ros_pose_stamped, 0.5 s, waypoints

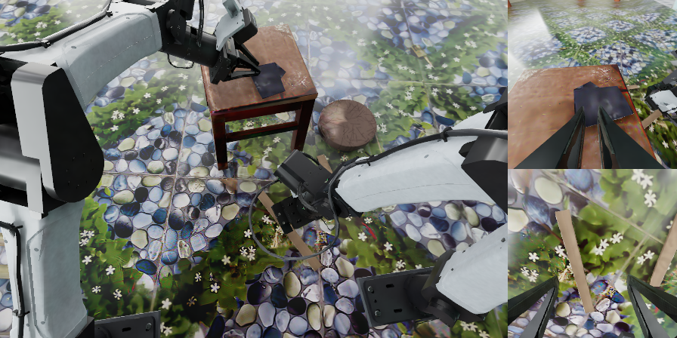R 205 -121 72, 14 8 -99, 31 -95 -3, 94. L 474 -46 276, 0 -87 -50, -100 -1 1, 20. Camera 67 18 677, 40 -7 -92, -14 -99 2
right_pose: {position: {x: 0.2052, y: -0.1208, z: 0.0720}, orientation: {x: -0.984, y: -0.156, z: -0.077, w: 0.026}}
right_gripper: {position: 0.0943}
left_pose: {position: {x: 0.4736, y: -0.0458, z: 0.2759}, orientation: {x: 0.617, y: -0.607, z: 0.351, w: 0.356}}
left_gripper: {position: 0.0201}

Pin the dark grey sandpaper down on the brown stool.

right_pose: {position: {x: 0.1852, y: -0.1167, z: 0.0829}, orientation: {x: -0.980, y: -0.190, z: -0.049, w: 0.015}}
right_gripper: {position: 0.0949}
left_pose: {position: {x: 0.4736, y: -0.0458, z: 0.2760}, orientation: {x: 0.617, y: -0.607, z: 0.351, w: 0.356}}
left_gripper: {position: 0.0200}
